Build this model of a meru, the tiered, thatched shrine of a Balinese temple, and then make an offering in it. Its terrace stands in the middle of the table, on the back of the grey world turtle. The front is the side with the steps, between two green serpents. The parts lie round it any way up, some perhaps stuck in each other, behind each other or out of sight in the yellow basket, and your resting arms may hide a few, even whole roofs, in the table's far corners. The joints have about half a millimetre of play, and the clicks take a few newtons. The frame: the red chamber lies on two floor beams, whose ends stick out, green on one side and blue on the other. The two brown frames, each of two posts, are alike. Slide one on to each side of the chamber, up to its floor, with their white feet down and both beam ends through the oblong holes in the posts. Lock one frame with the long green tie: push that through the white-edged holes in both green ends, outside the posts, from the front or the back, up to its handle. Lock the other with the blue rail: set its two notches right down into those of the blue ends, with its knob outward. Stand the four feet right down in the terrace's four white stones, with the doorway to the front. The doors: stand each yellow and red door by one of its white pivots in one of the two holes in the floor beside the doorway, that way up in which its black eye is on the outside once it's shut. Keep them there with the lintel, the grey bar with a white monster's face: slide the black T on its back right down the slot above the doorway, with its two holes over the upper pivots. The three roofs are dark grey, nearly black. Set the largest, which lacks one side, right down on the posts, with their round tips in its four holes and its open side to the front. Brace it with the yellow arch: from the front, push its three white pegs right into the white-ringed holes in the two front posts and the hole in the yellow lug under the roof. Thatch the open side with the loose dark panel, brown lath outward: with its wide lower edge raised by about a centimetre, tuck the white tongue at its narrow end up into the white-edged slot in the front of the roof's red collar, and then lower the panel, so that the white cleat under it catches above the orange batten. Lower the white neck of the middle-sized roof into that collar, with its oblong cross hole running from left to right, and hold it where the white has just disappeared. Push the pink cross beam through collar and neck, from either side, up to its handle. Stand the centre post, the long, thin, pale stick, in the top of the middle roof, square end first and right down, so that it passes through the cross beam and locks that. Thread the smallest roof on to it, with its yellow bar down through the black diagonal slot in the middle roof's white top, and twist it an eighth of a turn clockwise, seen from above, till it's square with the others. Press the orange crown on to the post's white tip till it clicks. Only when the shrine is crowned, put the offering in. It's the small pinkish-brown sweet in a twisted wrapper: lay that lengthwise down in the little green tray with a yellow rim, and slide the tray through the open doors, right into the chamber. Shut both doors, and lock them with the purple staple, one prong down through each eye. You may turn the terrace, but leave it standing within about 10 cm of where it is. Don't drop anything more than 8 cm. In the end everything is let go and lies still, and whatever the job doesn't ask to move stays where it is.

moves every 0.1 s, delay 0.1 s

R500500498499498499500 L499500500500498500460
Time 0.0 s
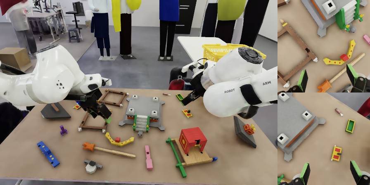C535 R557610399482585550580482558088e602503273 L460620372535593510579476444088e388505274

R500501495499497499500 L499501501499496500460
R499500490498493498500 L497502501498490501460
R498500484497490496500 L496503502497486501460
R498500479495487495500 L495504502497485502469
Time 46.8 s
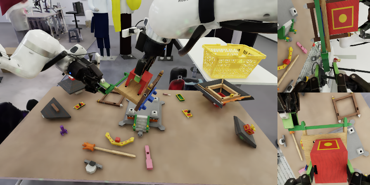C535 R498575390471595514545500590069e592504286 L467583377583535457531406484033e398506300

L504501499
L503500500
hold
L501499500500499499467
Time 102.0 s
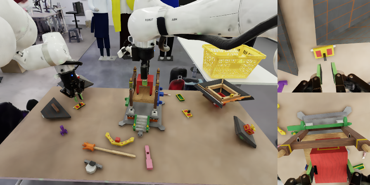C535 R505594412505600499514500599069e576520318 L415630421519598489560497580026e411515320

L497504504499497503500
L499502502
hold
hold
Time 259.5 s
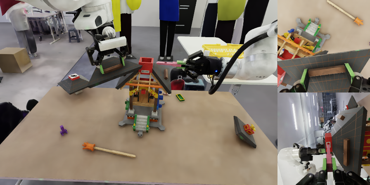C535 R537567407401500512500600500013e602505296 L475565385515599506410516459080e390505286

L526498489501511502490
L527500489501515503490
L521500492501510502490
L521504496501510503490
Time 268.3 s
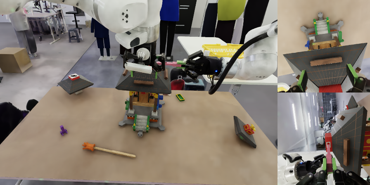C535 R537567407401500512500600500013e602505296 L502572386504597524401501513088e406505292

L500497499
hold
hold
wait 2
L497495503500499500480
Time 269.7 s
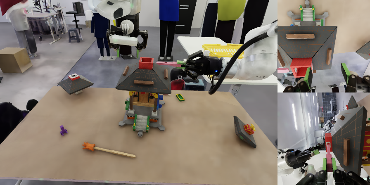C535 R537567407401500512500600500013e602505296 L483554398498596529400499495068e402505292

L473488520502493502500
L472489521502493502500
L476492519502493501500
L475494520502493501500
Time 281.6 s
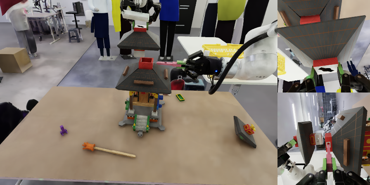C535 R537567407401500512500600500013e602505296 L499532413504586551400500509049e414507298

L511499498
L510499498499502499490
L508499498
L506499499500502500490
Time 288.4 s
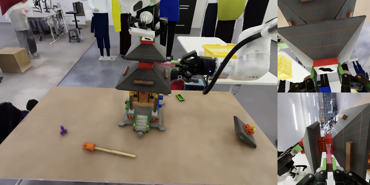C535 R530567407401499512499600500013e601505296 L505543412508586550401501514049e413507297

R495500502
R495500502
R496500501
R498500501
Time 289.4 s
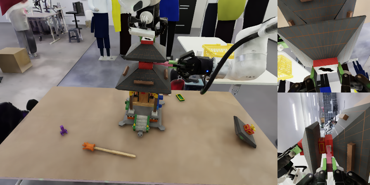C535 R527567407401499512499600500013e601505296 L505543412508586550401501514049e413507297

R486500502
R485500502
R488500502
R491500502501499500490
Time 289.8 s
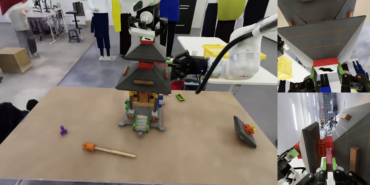C535 R522567407401499512499600500013e600506297 L505543412508586550401501514049e413507297

R495500501
R494500501
R494500501
R494500501
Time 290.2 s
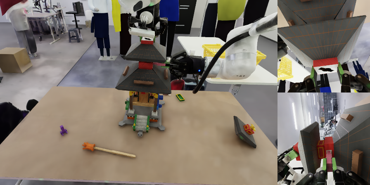C535 R520567408401499511499600501013e599506298 L505543412508586550401501514049e413507297

R495500501
R496500501
R496500501
R496500501
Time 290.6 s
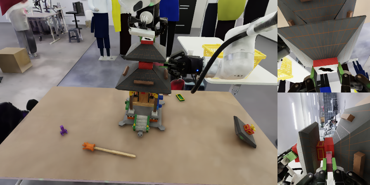C535 R518567408401499511499600501013e599506298 L505543412508586550401501514049e413507297

R498500501
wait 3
R498500500
R498500500
R496500500
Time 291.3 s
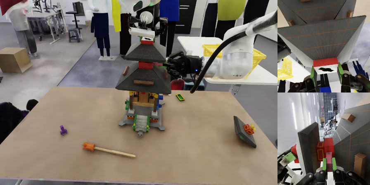C535 R517567408401499511499600501013e599506299 L505543412508586550401501514049e413507297

R495500501
R495500501
R496500501
hold
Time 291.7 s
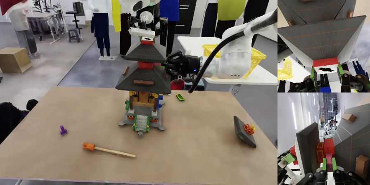C535 R516567408401499511499600501013e598506299 L505543412508586550401501514049e413507297

hold
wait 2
R499500500500500500514 L501500499500500499520
R499500500500500500512 L501500499500500499520
R499500500500500500512 L501500499500500500520
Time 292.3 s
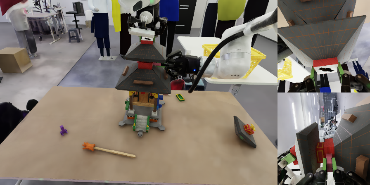C535 R515567409401498511498600501021e598506299 L506543412509586550401502514055e413507297

R501502499 L497503500499500501513
R503504499 L498502502
R502504499
R501503498
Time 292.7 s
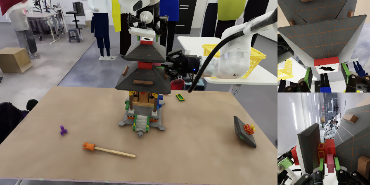C535 R516567409401498512498600501025e598506299 L505543412508586550401501514068e413507297

R500502498
R500502498
R500502498
R500502498
R500502498
R502502498 L499498499
R504502498 L499496498
R512502497 L498490494
R517500496 L498487491
R513498497 L498490493
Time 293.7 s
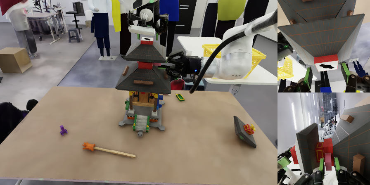C535 R519569408401499512499600501025e599506299 L505540410509586550401502514068e413507297

R510495497 L498494495
R509496497 L499495497
R512496497 L499493495
R510495498 L498493495
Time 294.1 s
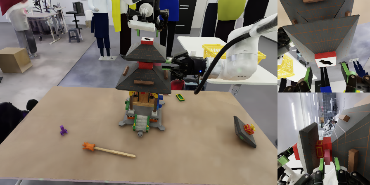C535 R523568408401499512499600501025e600506298 L505537409509586549401502514068e412507296

R508496498 L498495496
R506496498 L498497498
R507496498 L499496497
R507495498 L499495496
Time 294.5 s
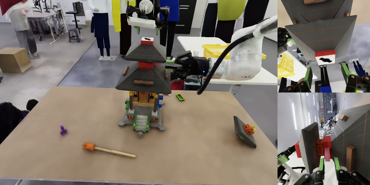C535 R525569408401499512499600501025e600506298 L505536408509587549401502514068e412507296

R507495498 L498494496
R505495498 L498497498
R502496498
R501496499
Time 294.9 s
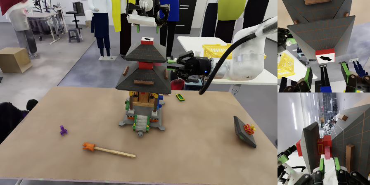C535 R527568407401499512499600501025e601506297 L504534407509587549401502514068e412507296

R501496499
R501497500
hold
hold
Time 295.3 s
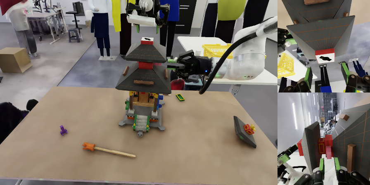C535 R527567407401499511499600501025e601506297 L504534407508586550401501514068e412506295

hold
L497501497500498500482
L495501494499496499482
L489503487498491498484
L485505483496488497494
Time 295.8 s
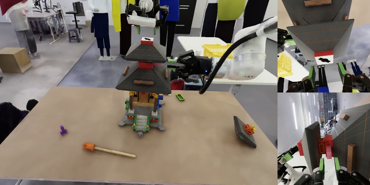C535 R527567407401499511499600501025e601506297 L502535405506587549400503507050e410506294

L484507481496486497500
L485507482496486497500
L485510481496485497500
L484511480496484497500
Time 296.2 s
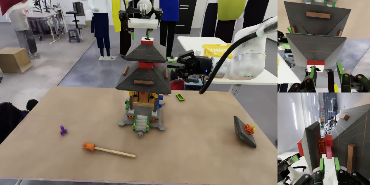C535 R527567407401499511499600501025e601506297 L495538397500590544401508485050e406505291

L484512481496484497500
L485513482496484497500
L486515482497484496500
L486515482497484496500
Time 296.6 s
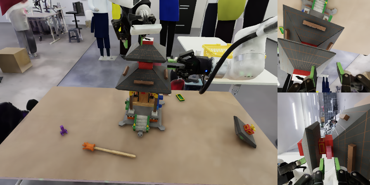C535 R527567407401499511499600501025e601506297 L489544389494592538409511460050e402504288

L486516482496484496500
L486517483496484496500
L488517485497485497500
L488517485497485497500
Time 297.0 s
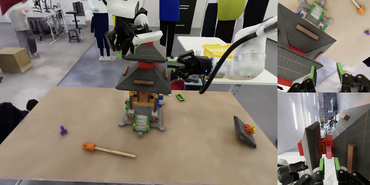C535 R527567407401499511499600501025e601506297 L483550382491594532421513439050e397504285

L488517485497484497500
L488519485497483496500
L488519485497483496500
L488519486497483497500
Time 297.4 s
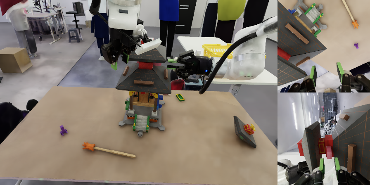C535 R527567407401499511499600501025e601506297 L478558376488596525440513421050e394504283

L488520487497482497500
L488521486497482497500
L488520487497483496500
L489519488497483496500
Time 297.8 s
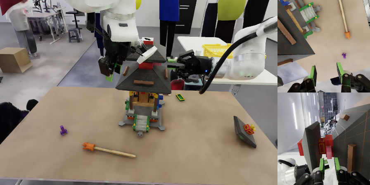C535 R527567407401499511499600501025e601506297 L472566371486597518464512408050e392504280

L491518489497483497500
L491518490498483497500
L491517491498484497500
L491517491498484497500
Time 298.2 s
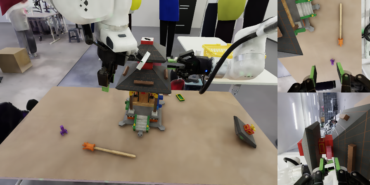C535 R527567407401499511499600501025e601506297 L468574367486598511489509401050e389504278

L492517491498483497500
L493518491498483497500
L491518491498483497500
L491517492497482497500
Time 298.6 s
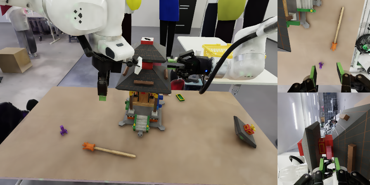C535 R527567407401499511499600501025e601506297 L463581363487599504515506401050e388505276

L492517492497482497500
L493516492498483497500
L496509495499489498500
L497507496499491498500
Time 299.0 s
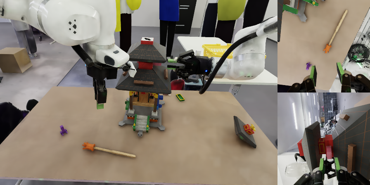C535 R527567407401499511499600501025e601506297 L460587360489599498537502407050e386505274

L498507497499490499500
L497510496498490499500
L499506497499493498500
R501500498499501499500 L499504498499494498500
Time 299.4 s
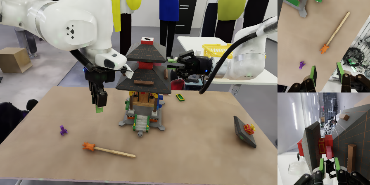C535 R527567407401499511499600501025e601506297 L459590359491599495549500413050e386505274

R502500497 L498505498499493499500
R503500496498501498500 L498507497499492499500
R503499496497501499500 L499507498499493498500
R502500497 L500504498500495498500
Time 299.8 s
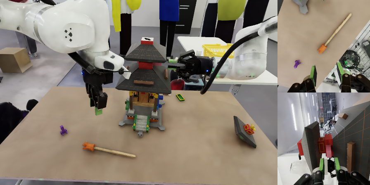C535 R528567406401501512500600498025e601505295 L458593358492599493558499419050e386505273

R501500498
hold
hold
hold
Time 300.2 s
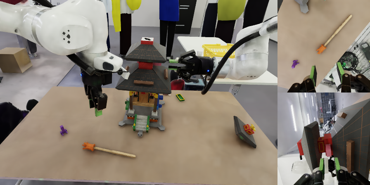C535 R528567406401501512500600498025e601505292 L458593357494600493560498420050e385505272

hold
R505500492495502497500 L497506498499492499500
R511500484489504494500 L494512496498485499500
R512500476486505491500 L493515495497482498500
R510500475485505491500 L495513494497482498500
R505506476485504490500 L495512495497482498500
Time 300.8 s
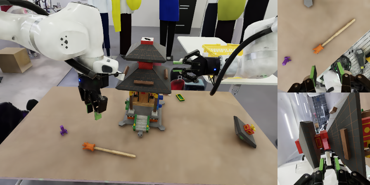C535 R533567398403514518510597479025e601503280 L455598356498599488578494437050e385506271

R502507475485504490500 L495513495498482498500
R498506475486503490500 L495512496498482498500
R496506475487503489500 L495512495498482499500
R494507477487503488500 L496510497497483499500
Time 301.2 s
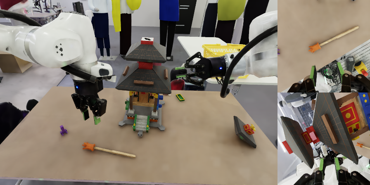C535 R533570388407531518522588459025e600504266 L453603354504599484592491461050e385506269

R491506477487503488500 L497510497497484498500
R487505477488503488500 L497510497497484498500
R486505479489503488500 L496511497498483499500
R481504480489503487500 L497510497498482499500
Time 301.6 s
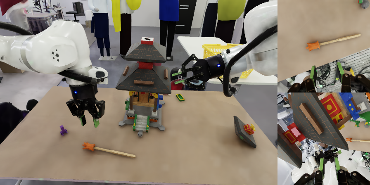C535 R528572379414550514534575443025e598505256 L452608353510598482598488486050e385506268

R479503481488503487500 L497510498497482498500
R474502483488504487500 L497510498496482498500
R472502485489505487500 L497510498497482499500
R470505486489506487500 L498509499497482499500
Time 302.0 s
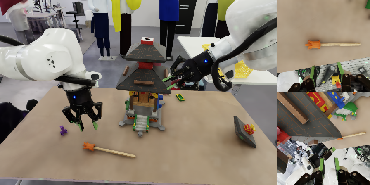C535 R518573371426566509542557429025e595507252 L450612352517597480598486513050e385506266

R469507488488506488500 L498510498497482498500
R470511491489507489500 L498510499496482498500
R470514495489508489500 L498509499496482499500
R470517494490510489500 L498507500497483499500
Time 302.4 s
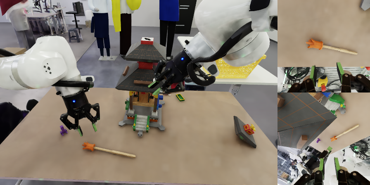C535 R505577366438579503542537417025e592506255 L449616352524595481590486540050e385506265

R471519494490510490500 L498508500497484499500
R483512498495506494500 L499505499499491499500
R484514500495506495500 L499505500498491499500
R481519498493510493500 L499505501497487499500
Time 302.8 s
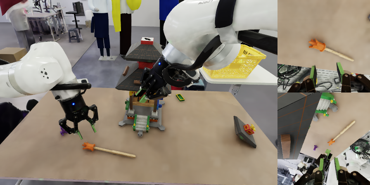C535 R497583364447585501535523409025e588506261 L449619352528594482581486557050e386507264

R480518496494507493500 L498506500498490499500
R481516498496507494500 L499506500498490499500
R483520498494509493500 L499505500497486499500
R481521496495507494500 L498506500497489499500
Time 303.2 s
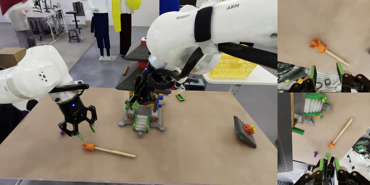C535 R489592361456590499525512404025e586505268 L448621352533593484569488571050e386507264

R481520498496508495500 L498505500498490499500
R483523497496510494500 L499505501497488499500
R478525494497509493500 L498506501498489499500
R479524496497509494500 L498506500497490499500
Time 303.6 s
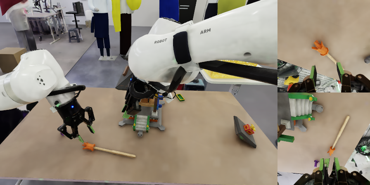C535 R481601359464593499513505401025e585505280 L447624353536592485557491582050e386507263

R481525497496509494500 L498505500497489499500
R478527494497509494500 L498506500497489499500
R479528494498509495500 L498506501498489499500
R480527492499509495500 L498505501498489499500
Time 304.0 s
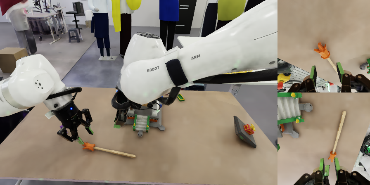C535 R474612356472596499500499400025e586508298 L446626353540591488542494590050e387507263

R480527491499509495500 L498504501498490500500
R487515496500505497500 L499502499498495500500
R490513498500504497500e486506505 L500502500498495500500
R492513497500505497500e484504500 L499503500498494499500
